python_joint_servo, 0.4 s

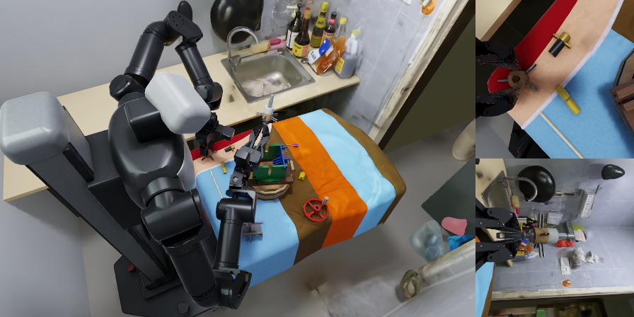R joints -8 -34 50 -128 -22 1 -16, 415 82 296, 74 65 16, 66 -75 -1, 11. L joints 61 127 28 -134 118 40 35, 224 245 40, -1 1 -100, -73 -68 0, 34. Camera 32 -555 1146, 23 53 -82, 92 -40 0
right.servo_j([-0.145, -0.592, 0.870, -2.226, -0.377, 0.021, -0.285])
right.gripper.move(0.011)
left.servo_j([1.062, 2.212, 0.491, -2.335, 2.059, 0.705, 0.619])
left.gripper.move(0.034)

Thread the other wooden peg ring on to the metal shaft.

right.servo_j([-0.198, -0.699, 0.837, -2.198, -0.556, -0.048, 0.008])
right.gripper.move(0.000)
left.gripper.move(0.000)
